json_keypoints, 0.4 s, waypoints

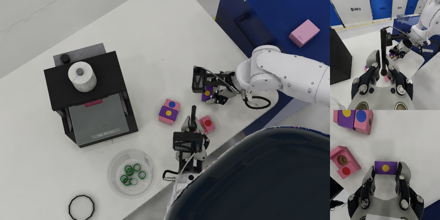R 417 -309 23, 35 35 -87, 70 -71 0, 56. L 362 -175 165, 72 -69 -6, -69 -72 3, 10. Camera 207 51 1052, 24 -20 -95, -65 -76 0
{"right": {"points": [374.6, -350.5, 127.1, 390.4, -281.4, 22.9, 443.9, -335.9, 22.9]}, "left": {"points": [275.4, -91.8, 171.8, 351.5, -185.6, 165.4, 372.3, -163.9, 164.6]}}

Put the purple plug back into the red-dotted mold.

{"right": {"points": [359.7, -321.9, 178.3, 367.6, -255.3, 74.3, 418.1, -288.3, 74.4]}, "left": {"points": [289.1, 16.2, 225.9, 373.2, -66.9, 203.4, 385.6, -51.4, 201.1]}}
